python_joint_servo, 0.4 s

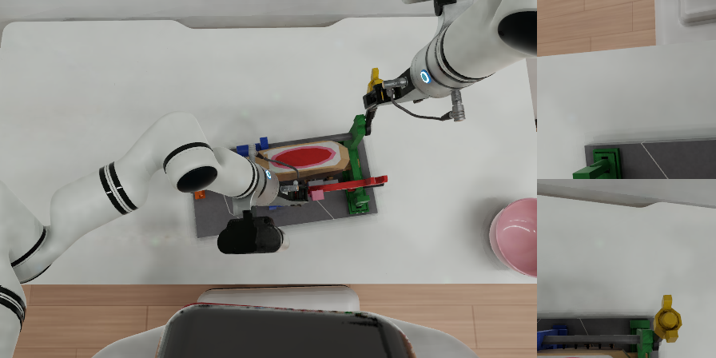R joints 70 68 -116 -93 82 99 54, 376 -169 320, 20 1 -98, 16 -99 2, 58. L joints -49 -108 130 83 -61 -67 -242, 268 -36 115, -1 -43 -90, 2 90 -43, 0. Camera 145 3 861, 22 1 -98, -2 -100 -2
right.servo_j([1.226, 1.195, -2.033, -1.628, 1.426, 1.737, 0.943])
right.gripper.move(0.058)
left.servo_j([-0.852, -1.880, 2.267, 1.455, -1.064, -1.168, -4.218])
left.gripper.move(0.000)

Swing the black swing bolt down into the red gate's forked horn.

right.gripper.move(0.059)
left.servo_j([-0.868, -1.876, 2.254, 1.416, -1.076, -1.163, -4.191])
